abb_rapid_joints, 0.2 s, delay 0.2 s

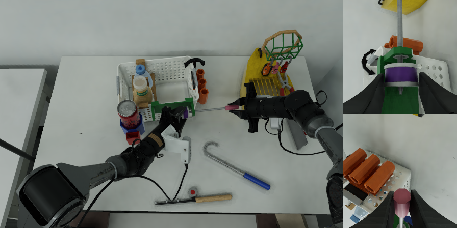R joints 3 99 -61 53 42 41, 384 -154 131, 37 56 -74, -86 -11 -50, 14. L joints -43 102 -40 -10 -38 76, 357 7 131, 78 -54 -32, -41 -5 -91, 36. Camera 3 14 854, 44 3 -90, 2 -100 -3
T_ROB_R: MoveAbsJ [3.2,98.7,-60.9,52.9,42.0,41.3], vmax, fine, tool0;
T_ROB_R: g_MoveTo 14.5;
T_ROB_L: MoveAbsJ [-43.1,101.6,-40.2,-9.8,-38.3,76.2], vmax, fine, tool0;
T_ROB_L: g_MoveTo 35.7;

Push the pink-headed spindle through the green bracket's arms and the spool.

T_ROB_R: MoveAbsJ [6.2,98.5,-61.1,52.0,40.2,44.1], vmax, fine, tool0;
T_ROB_R: g_MoveTo 3.9;
T_ROB_L: g_MoveTo 24.5;
